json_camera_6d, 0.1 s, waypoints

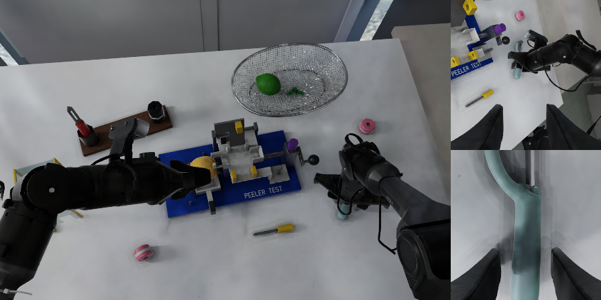R 292 122 902, 19 48 86, 88 31 -37, 41. L -48 42 593, 75 -4 66, 65 -8 -75, 36. Camera 893, 0 -41 -91
{"right": {"position": [0.292, 0.122, 0.902], "rotation": [0.441, -0.820, 0.364, 0.877, 0.309, -0.367], "gripper": 0.041}, "left": {"position": [-0.048, 0.042, 0.593], "rotation": [-0.082, -0.996, 0.038, 0.651, -0.082, -0.754], "gripper": 0.036}}

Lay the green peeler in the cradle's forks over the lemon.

{"right": {"position": [0.292, 0.122, 0.902], "rotation": [0.449, -0.817, 0.361, 0.875, 0.321, -0.362], "gripper": 0.040}, "left": {"position": [-0.049, 0.041, 0.593], "rotation": [-0.081, -0.996, 0.033, 0.653, -0.078, -0.754], "gripper": 0.035}}
